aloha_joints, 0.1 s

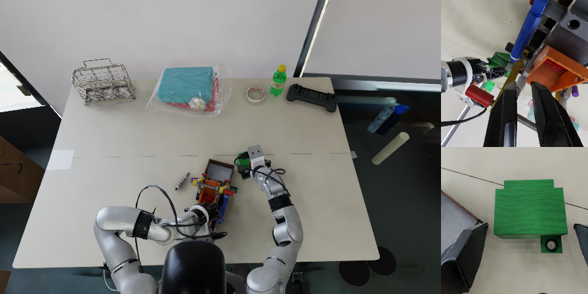R joints -58 -42 31 29 56 52 1, 436 -162 54, 67 22 -71, 30 -95 -1, 79. L joints -90 50 -84 -46 37 28 -64, 252 -26 139, 53 -43 -73, 8 88 -46, 14. Camera -5 -37 995, 48 -2 -88, -3 -100 1
[-1.565, 0.880, -1.470, -0.811, 0.642, 0.488, -1.118, 0.17, -1.009, -0.730, 0.540, 0.506, 0.984, 0.905, 0.011, 0.95]

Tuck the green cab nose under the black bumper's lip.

[-1.565, 0.880, -1.470, -0.811, 0.642, 0.488, -1.118, 0.17, -1.040, -0.693, 0.576, 0.590, 0.939, 0.856, 0.054, 0.96]
